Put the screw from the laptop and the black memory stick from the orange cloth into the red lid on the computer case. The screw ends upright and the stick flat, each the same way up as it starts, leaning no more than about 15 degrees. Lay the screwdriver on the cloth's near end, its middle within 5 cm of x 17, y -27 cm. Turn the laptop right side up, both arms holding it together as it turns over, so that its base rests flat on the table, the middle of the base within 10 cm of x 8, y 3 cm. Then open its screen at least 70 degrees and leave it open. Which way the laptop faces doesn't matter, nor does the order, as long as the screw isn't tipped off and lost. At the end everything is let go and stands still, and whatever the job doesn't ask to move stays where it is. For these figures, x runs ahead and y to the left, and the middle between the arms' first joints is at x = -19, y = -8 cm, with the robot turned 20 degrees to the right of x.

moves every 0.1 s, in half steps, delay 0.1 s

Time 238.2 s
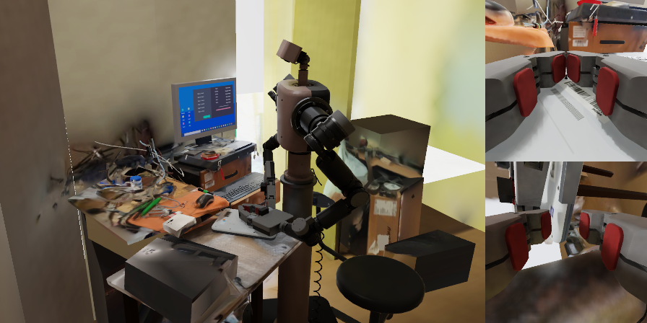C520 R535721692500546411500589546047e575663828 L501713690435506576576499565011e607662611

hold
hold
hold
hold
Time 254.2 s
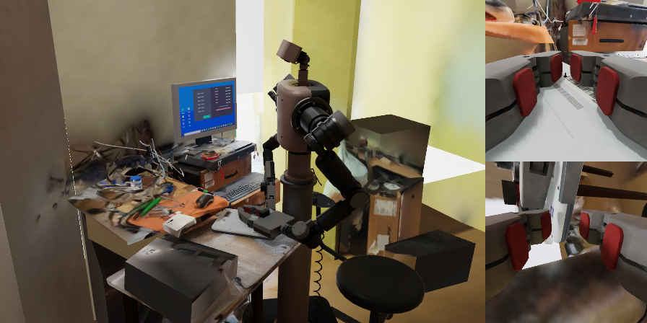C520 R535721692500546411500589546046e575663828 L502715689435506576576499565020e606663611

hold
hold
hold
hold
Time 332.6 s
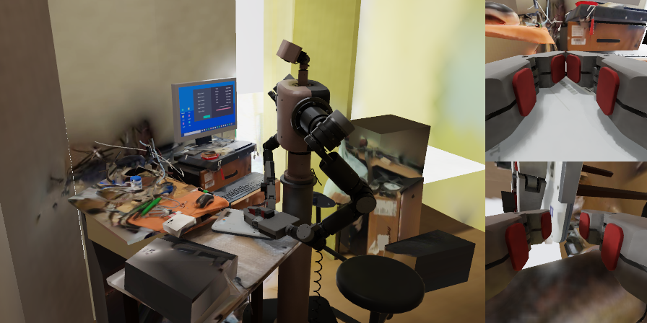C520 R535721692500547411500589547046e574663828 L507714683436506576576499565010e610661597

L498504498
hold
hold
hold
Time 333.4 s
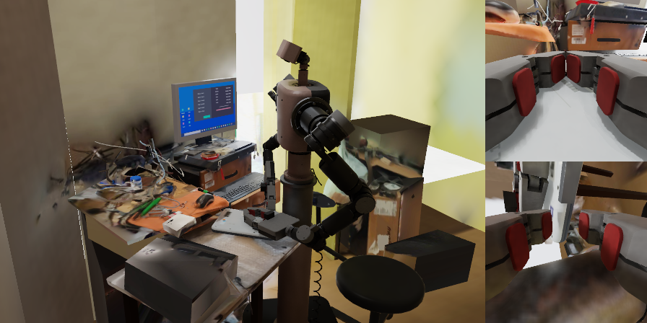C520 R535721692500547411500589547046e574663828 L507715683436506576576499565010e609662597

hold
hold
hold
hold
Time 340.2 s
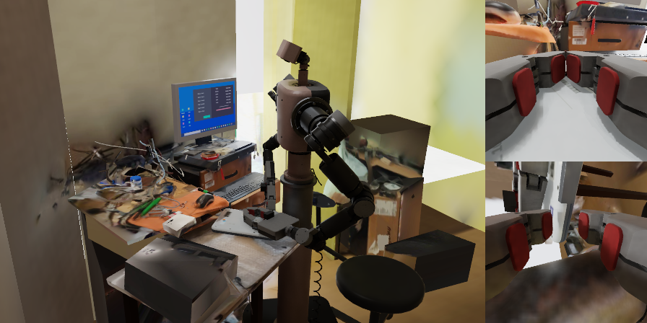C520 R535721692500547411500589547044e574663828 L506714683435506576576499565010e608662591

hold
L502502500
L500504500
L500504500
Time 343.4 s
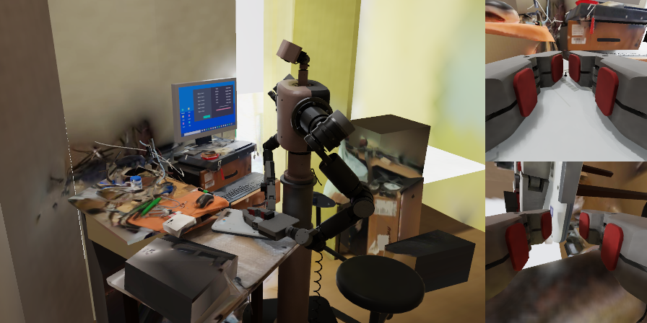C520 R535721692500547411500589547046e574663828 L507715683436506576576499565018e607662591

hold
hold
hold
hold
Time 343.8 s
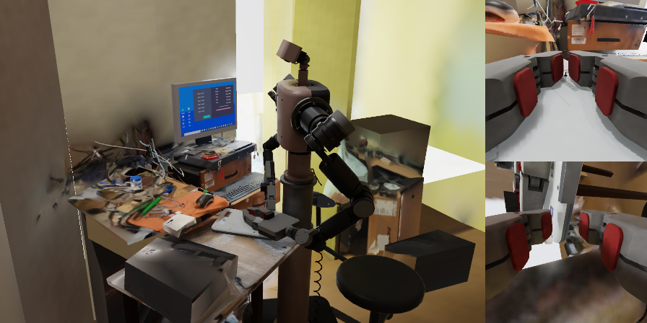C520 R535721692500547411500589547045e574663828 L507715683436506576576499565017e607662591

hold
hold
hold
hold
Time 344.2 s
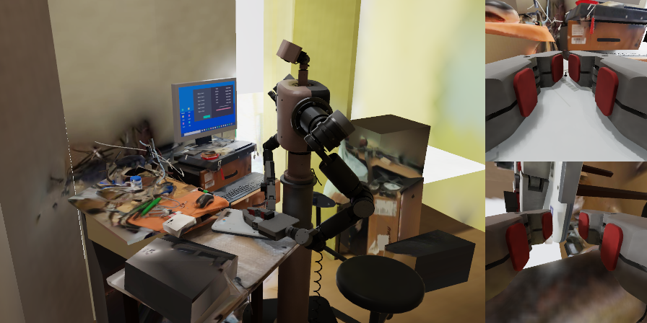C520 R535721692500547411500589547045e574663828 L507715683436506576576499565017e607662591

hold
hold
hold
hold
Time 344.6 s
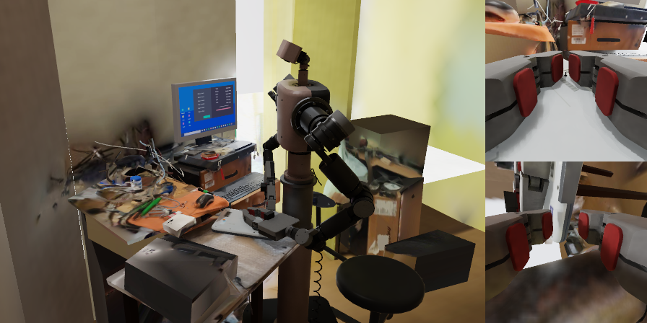C520 R535721692500547411500589547045e574663828 L507715683436506576576499565018e607662591

hold
hold
L498500500
L496500502
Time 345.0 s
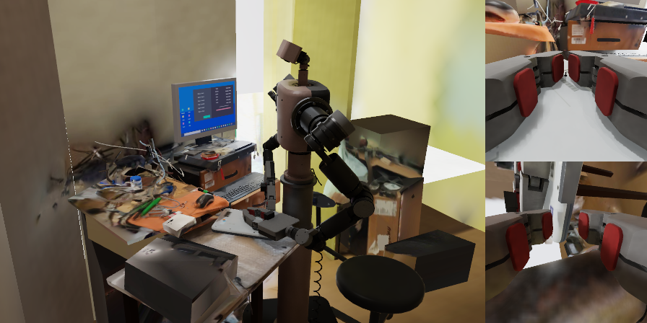C520 R535721692500547411500589547044e574663828 L507715683436506576576499565017e607662591

L498500504
L498500504
hold
L498502502
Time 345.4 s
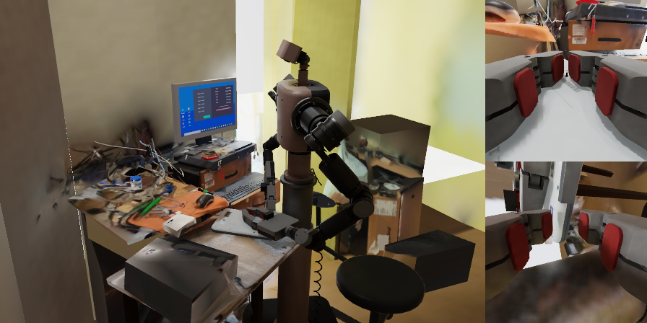C520 R535721692500547411500589547044e574663828 L506715683435506576576500565017e607662591

L498504500
hold
hold
hold
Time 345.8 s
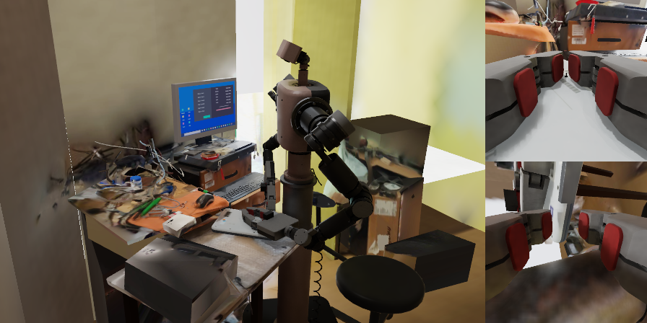C520 R535721692500547411500589547044e574663828 L506715684436506576576500565018e606663591

hold
hold
hold
hold
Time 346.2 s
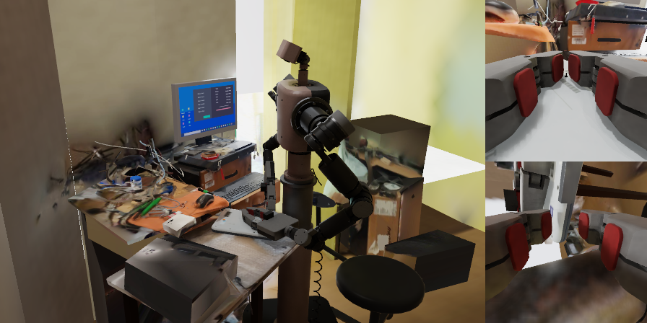C520 R535721692500547411500589547045e574663828 L506715684436506576576500565018e606663591

hold
hold
hold
hold
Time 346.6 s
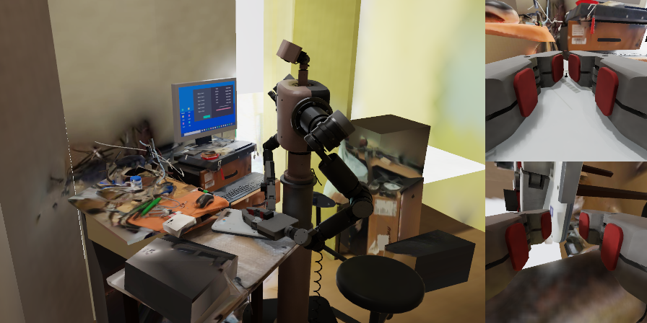C520 R535721692500547411500589547045e574663828 L506715684436506576576500565018e606663591

hold
hold
hold
hold
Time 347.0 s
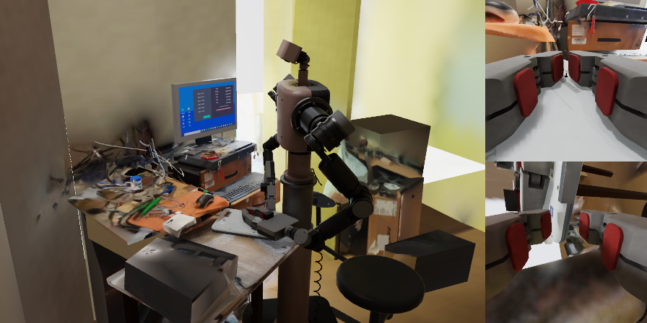C520 R535721692500547411500589547046e574663828 L506715684436506576576500565018e606663591

hold
hold
hold
hold
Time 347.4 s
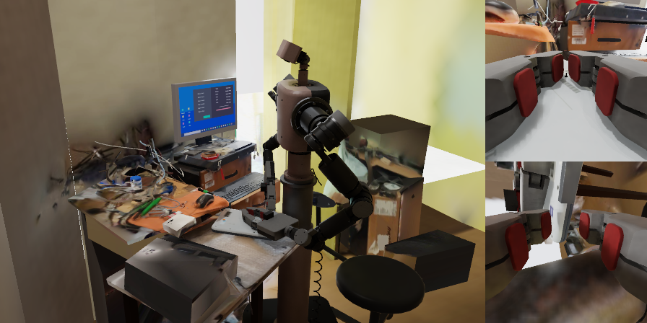C520 R535721692500547411500589547047e574663828 L506715684436506576576500565018e606663591

hold
hold
hold
hold
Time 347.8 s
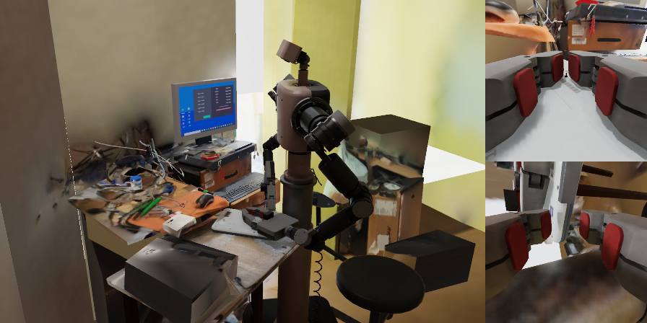C520 R535721692500547411500589547046e574663828 L506715684436506576576500565018e606663591

hold
hold
hold
hold
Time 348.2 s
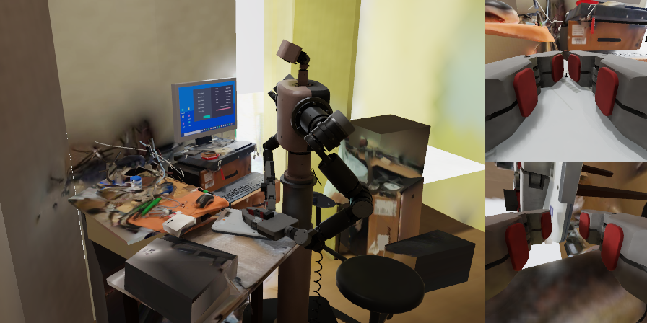C520 R535721692500547411500589547046e574663828 L506715684436506576576500565018e606663591

hold
hold
hold
hold
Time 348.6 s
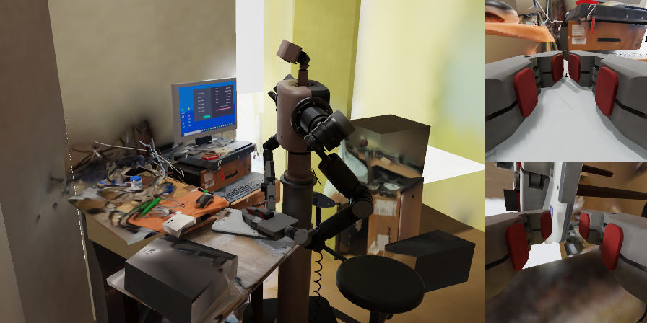C520 R535721692500547411500589547046e574663828 L506715684436506576576500565018e606663591

hold
hold
hold
hold
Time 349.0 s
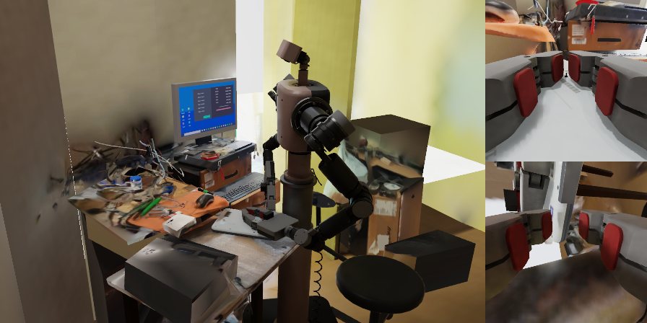C520 R535721692500547411500589547044e574663828 L506715684436506576576500565018e606663591

hold
hold
hold
hold
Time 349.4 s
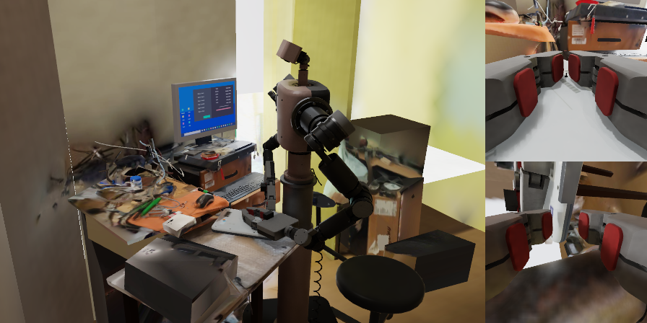C520 R535721692500547411500589547045e574663828 L506715684436506576576500565018e606663591

hold
hold
hold
hold
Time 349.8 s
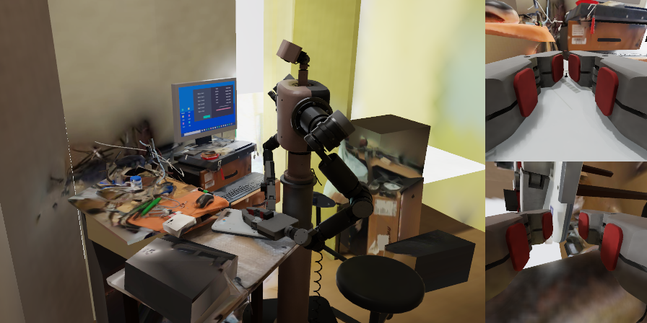C520 R535721692500547411500589547043e574663828 L506715684436506576576500565018e606663591

hold
hold
hold
hold
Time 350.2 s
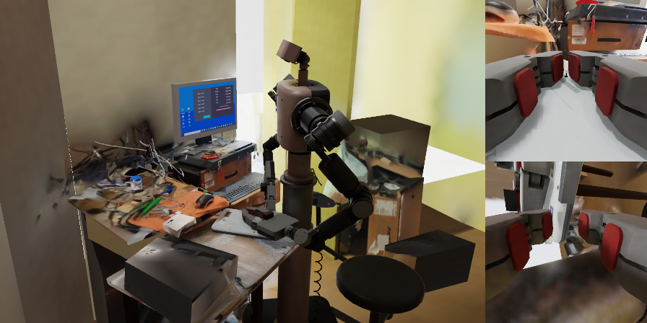C520 R535721692500547411500589547044e574663828 L506715684436506576576500565018e606663591

hold
hold
hold
hold
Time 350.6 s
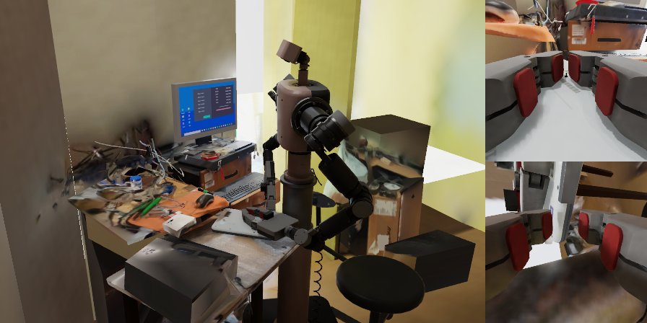C520 R535721692500547411500589547044e574663828 L506715684436506576576500565018e606663591

hold
hold
hold
hold
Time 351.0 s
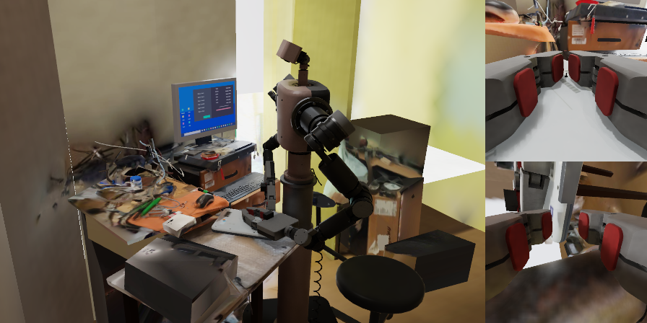C520 R535721692500547411500589547044e574663828 L506715684436506576576500565018e606663591

L500502502500500500494
L500502500500500500494
hold
hold
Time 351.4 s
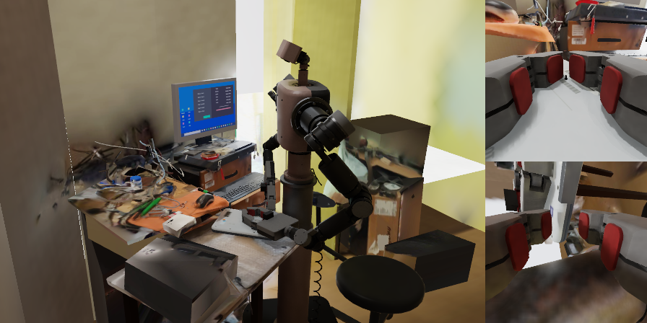C520 R535721692500547411500589547044e574663828 L506715684436506576576500565009e606663591

hold
hold
hold
hold
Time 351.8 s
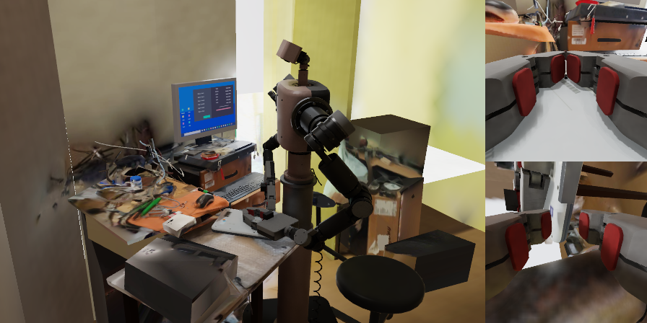C520 R535721692500547411500589547046e574663828 L506715684436506576576500565010e606663591

hold
hold
hold
hold
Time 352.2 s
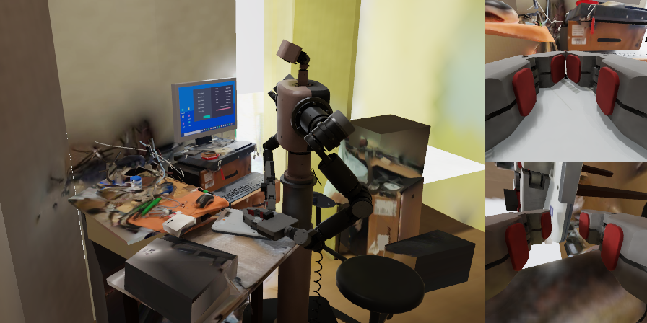C520 R535721692500547411500589547045e574663828 L506715684436506576576500565010e606663591

hold
hold
hold
hold
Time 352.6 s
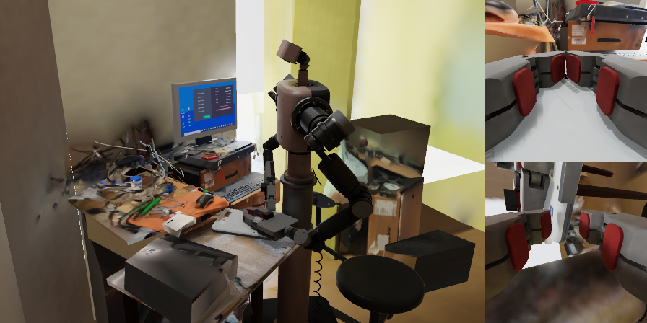C520 R535721692500547411500589547047e574663828 L506715684436506576576500565010e606663591

hold
hold
hold
hold
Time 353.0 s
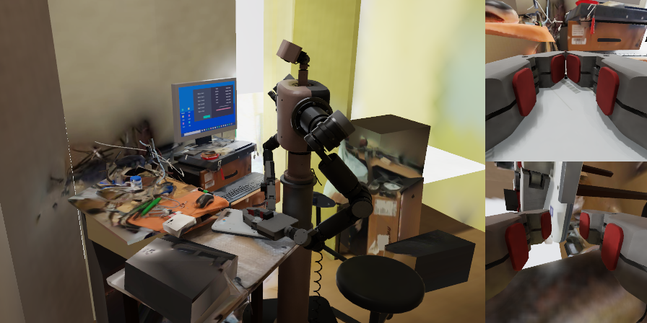C520 R535721692500547411500589547046e574663828 L506715684436506576576500565010e606663591

hold
hold
hold
hold
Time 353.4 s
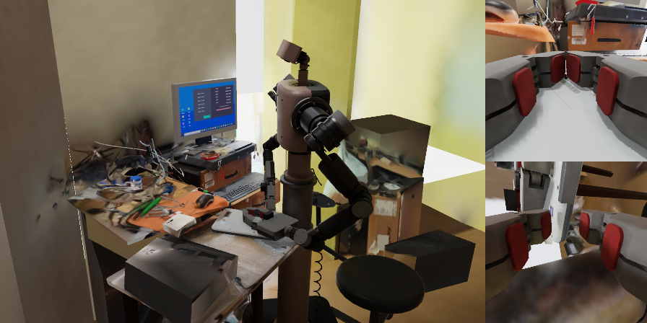C520 R535721692500547411500589547046e574663828 L506715684436506576576500565010e606663591

hold
hold
hold
hold
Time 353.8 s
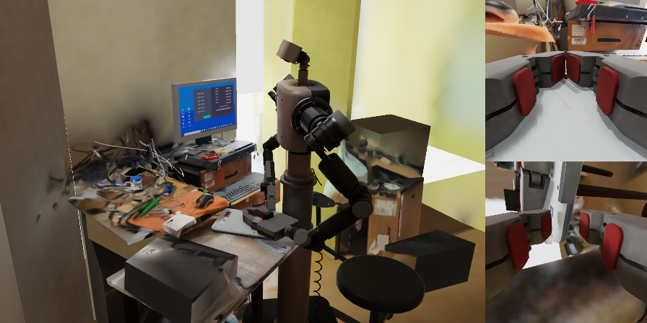C520 R535721692500547411500589547046e574663828 L506715684436506576576500565010e606663591

hold
hold
hold
hold
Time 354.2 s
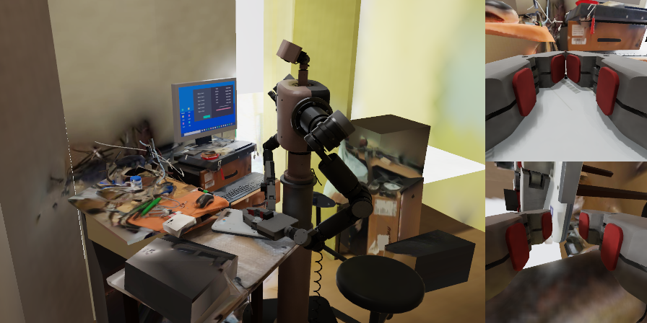C520 R535721692500547411500589547046e574663828 L506715684436506576576500565010e606663591

hold
hold
hold
hold
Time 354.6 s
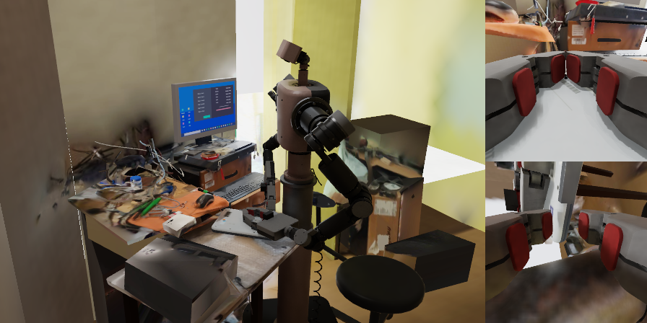C520 R535721692500547411500589547043e574663828 L506715684436506576576500565010e606663591

hold
hold
hold
hold
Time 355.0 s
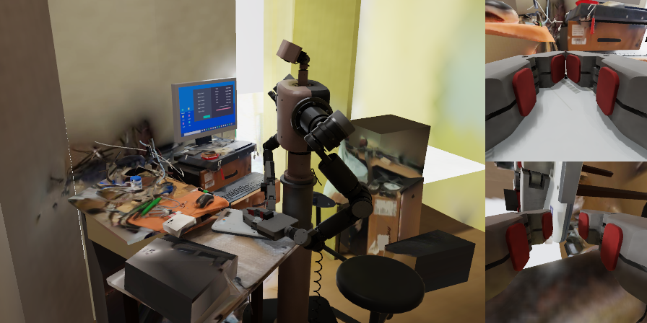C520 R535721692500547411500589547045e574663828 L506715684436506576576500565010e606663591

hold
hold
L500496500
L500494500
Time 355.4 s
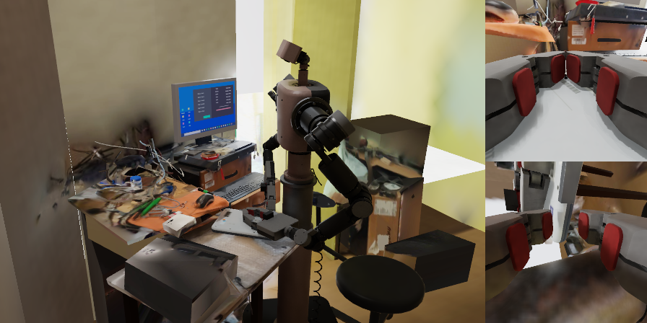C520 R535721692500547411500589547044e574663828 L506715684436506576576500565010e606663591

L502492500
L500488502
L500494502
hold
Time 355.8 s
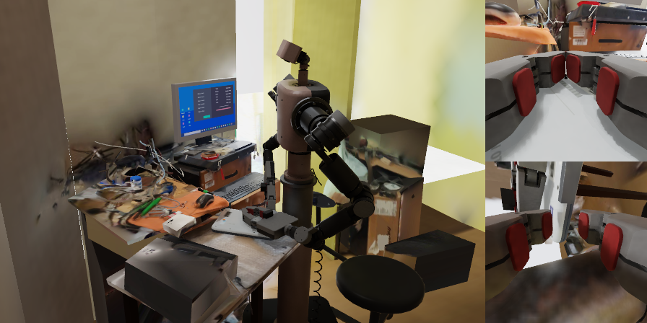C520 R535721692500547411500589547044e574663828 L505714684435506576576500565010e607662591

hold
hold
hold
hold
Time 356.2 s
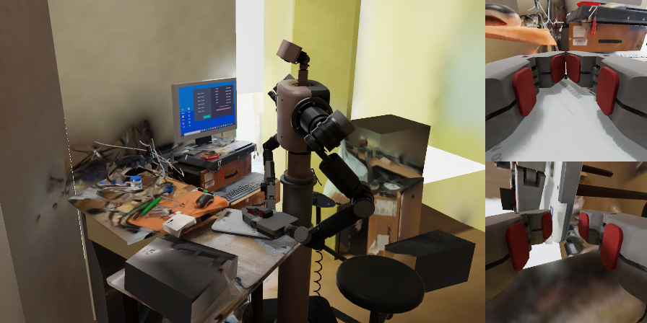C520 R535721692500547411500589547044e574663828 L505713684435506576576500565010e607662591

hold
hold
hold
hold
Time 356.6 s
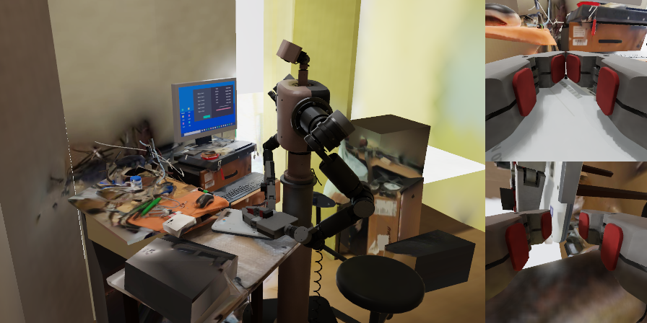C520 R535721692500547411500589547044e574663828 L505713684435506576576500565010e607662591

hold
hold
hold
hold
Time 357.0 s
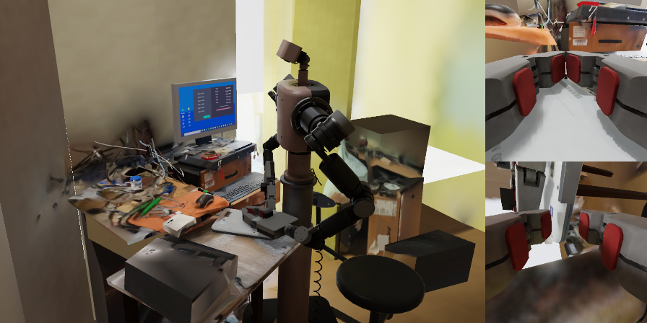C520 R535721692500547411500589547045e574663828 L505713684435506576576500565010e607662591

hold
hold
hold
hold
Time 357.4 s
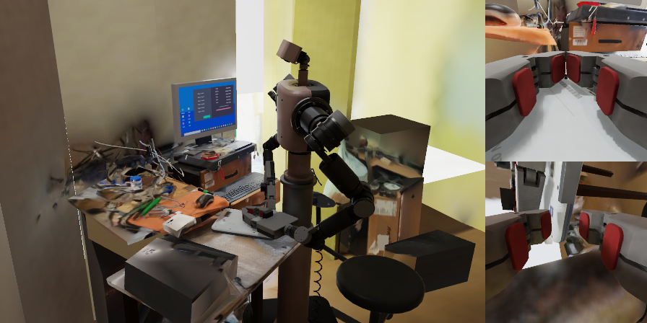C520 R535721692500547411500589547045e574663828 L505713684435506576576500565010e607662591

hold
hold
hold
hold
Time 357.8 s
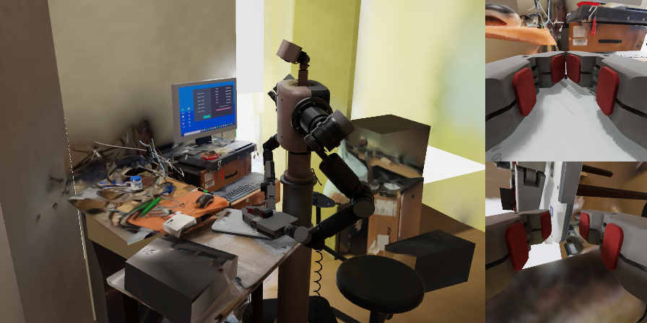C520 R535721692500547411500589547047e574663828 L505713684435506576576500565010e607662591

hold
hold
hold
hold
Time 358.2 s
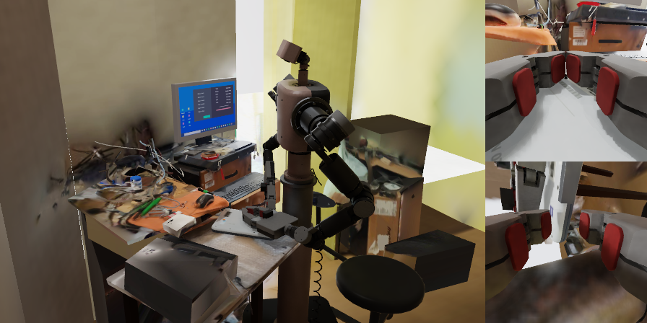C520 R535721692500547411500589547046e574663828 L505713684435506576576500565010e607662591

hold
hold
hold
hold
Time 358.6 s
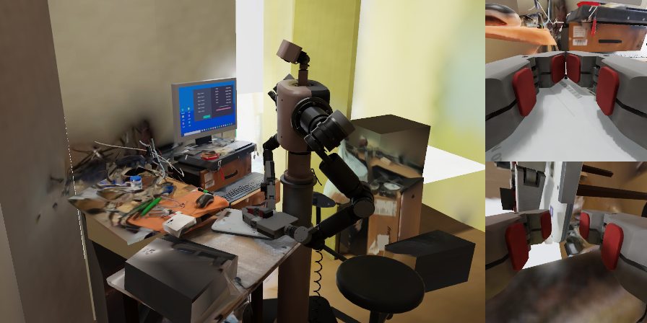C520 R535721692500547411500589547046e574663828 L505713684435506576576500565010e607662591

hold
hold
hold
hold
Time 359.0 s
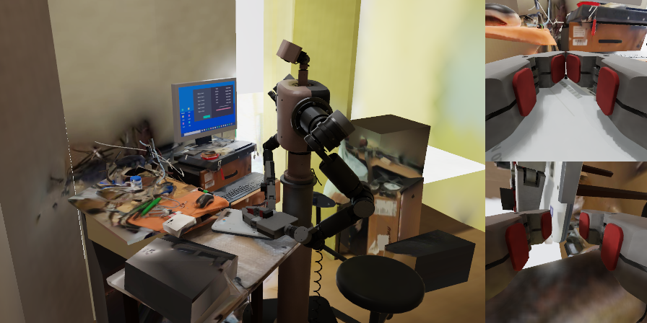C520 R535721692500547411500589547046e574663828 L505713684435506576576500565010e607662591

hold
hold
hold
hold
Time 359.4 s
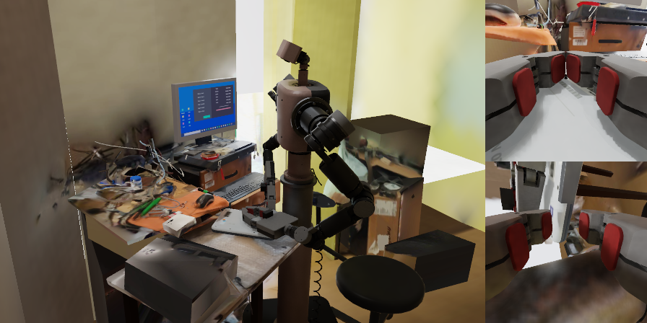C520 R535721692500547411500589547046e574663828 L505713684435506576576500565010e607662591

hold
hold
hold
hold
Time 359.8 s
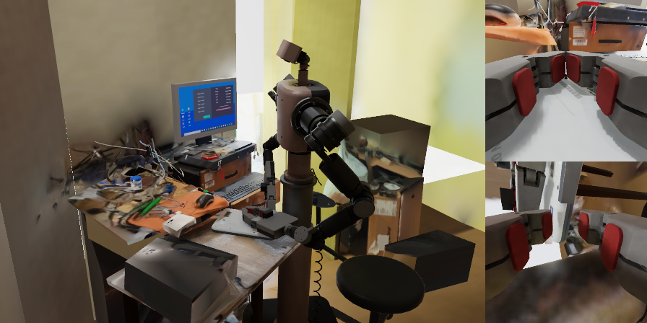C520 R535721692500547411500589547044e574663828 L505713684435506576576500565010e607662591

hold
hold
hold
hold
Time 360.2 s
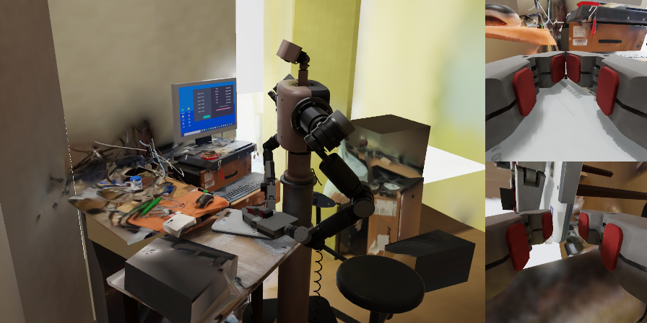C520 R535721692500547411500589547045e574663828 L505713684435506576576500565010e607662591

hold
hold
hold
hold
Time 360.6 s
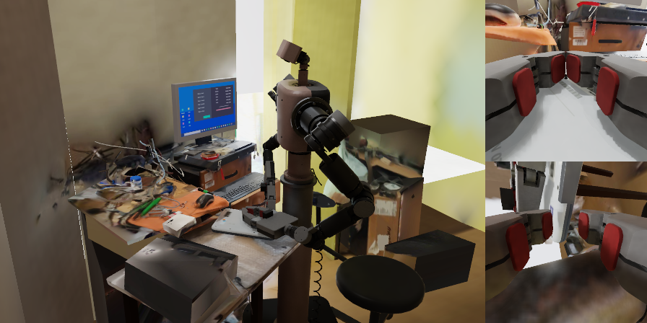C520 R535721692500547411500589547044e574663828 L505713684435506576576500565010e607662591

hold
hold
L500502500
L502506500
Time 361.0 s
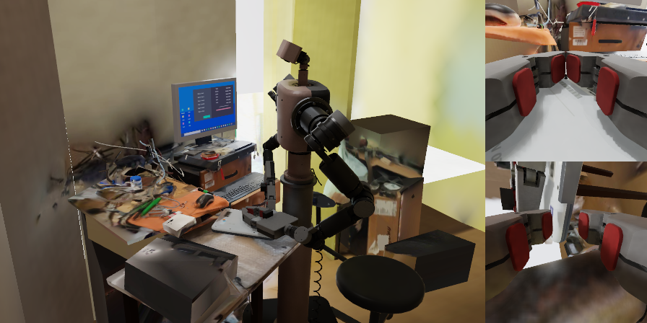C520 R535721692500547411500589547044e574663828 L505714684435506576576500565010e607662591

L502506500
L498504500
L498504500
L500502500500500500509
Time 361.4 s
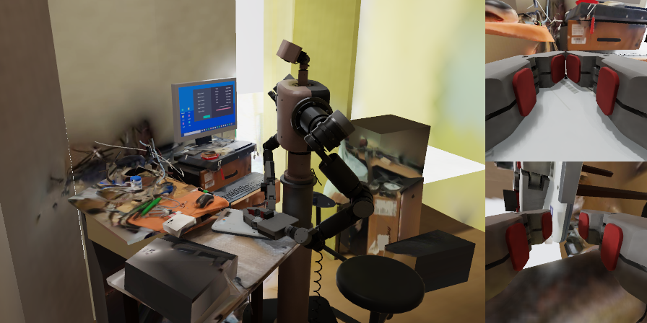C520 R535721692500547411500589547044e574663828 L506715684436506576576499565010e607662591

L500502500500500500509
hold
hold
hold
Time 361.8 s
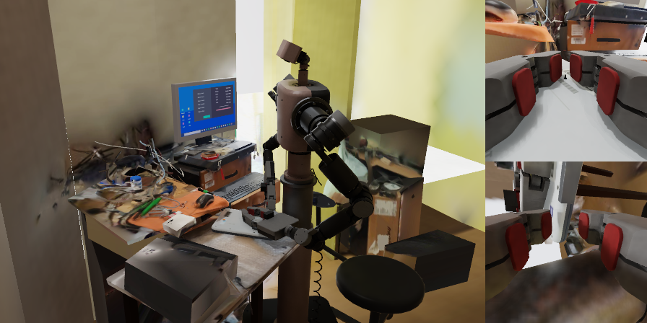C520 R535721692500547411500589547044e574663828 L506715684436506576577499564019e607663591

hold
hold
hold
hold
